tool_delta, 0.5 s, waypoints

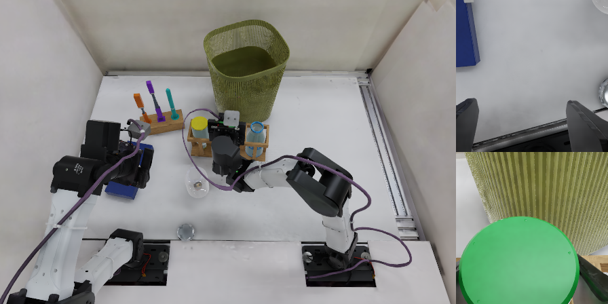R -6 773 555, 9 2 100, 100 2 -9, 60. L -252 714 346, 17 82 55, 95 1 -30, 55. Camera 940, -1 87 50, 100 1 0

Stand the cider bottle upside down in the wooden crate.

R500499500501500499526 L500500500500500500499
